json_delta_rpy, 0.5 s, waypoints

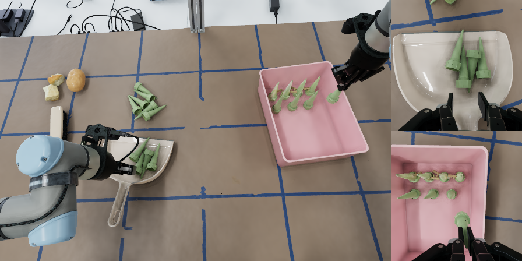R 580 -412 181, 0 0 -100, 11 -99 0, 10. L 386 221 82, 17 -22 -96, -22 -96 18, 42. Camera 177 -14 797, 42 3 -91, -2 -100 -5

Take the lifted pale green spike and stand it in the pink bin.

{"right": {"position": {"x": -0.8, "y": 0.1, "z": -94.2}, "rotation": {"roll": 0.1, "pitch": 0.1, "yaw": 0.0}, "grip": 0.00}, "left": {"position": {"x": 8.3, "y": -12.1, "z": -52.8}, "rotation": {"roll": 0.5, "pitch": 0.0, "yaw": 0.4}}}
